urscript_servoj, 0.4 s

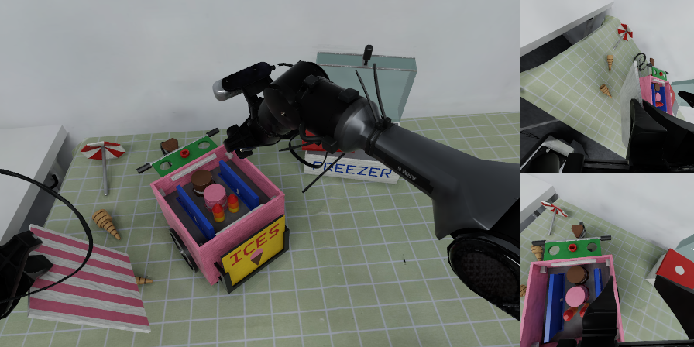R joints 40 123 -114 -13 49 13, 466 32 192, 53 28 -80, 51 -86 4, 69. L joints 15 38 -34 -17 49 -29, 206 305 225, 69 -3 -72, 51 -68 53, 5. Camera 17 9 606, 66 3 -75, 0 -100 -5
servoj([0.6986, 2.1396, -1.9912, -0.2186, 0.8556, 0.2188]) # right
rq_move(78) # right
servoj([0.2682, 0.6610, -0.5957, -0.2881, 0.8477, -0.4996]) # left
rq_move(243) # left

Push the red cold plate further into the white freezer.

servoj([0.6118, 2.2337, -2.0993, -0.3351, 0.8254, 0.2827]) # right
rq_move(76) # right
rq_move(255) # left
